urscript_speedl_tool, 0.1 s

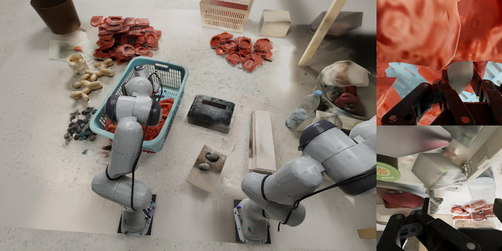R 832 887 528, 1 72 69, -100 1 0, 88. L -272 1117 894, 3 100 2, -45 -1 89, 36. Camera 1167, -1 85 53, 100 1 0

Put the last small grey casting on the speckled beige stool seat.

speedl(in_tool([0.000, 0.000, 0.000, 0.00, 0.00, 0.00]), a=5) # right
rq_move(0) # right
speedl(in_tool([-0.036, 0.006, -0.138, 0.00, 0.00, 0.00]), a=5) # left
rq_move(255) # left
